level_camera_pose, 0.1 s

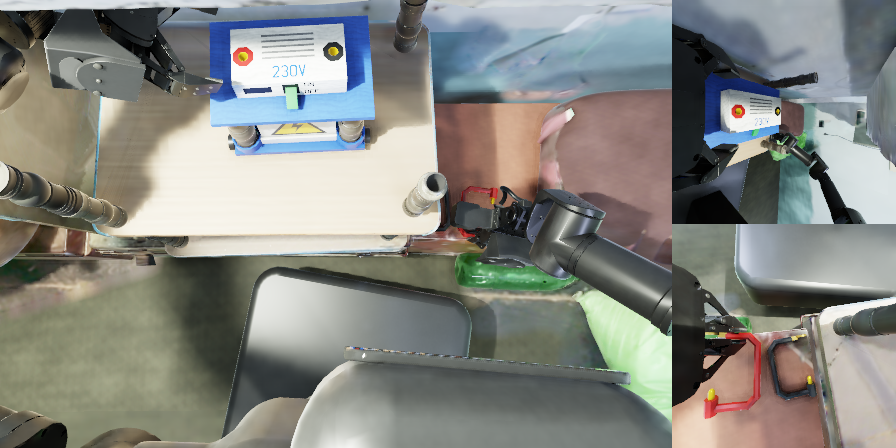R 326 1001 130, -20 98 0, 16 3 99, 11. L -140 507 308, 87 49 4, 5 0 -100, 100. Camera 730, 0 99 16, 100 0 0
R582750282480598500516503599011 L465627327587549504505500400100

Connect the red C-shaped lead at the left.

R581747284479598501516502599000
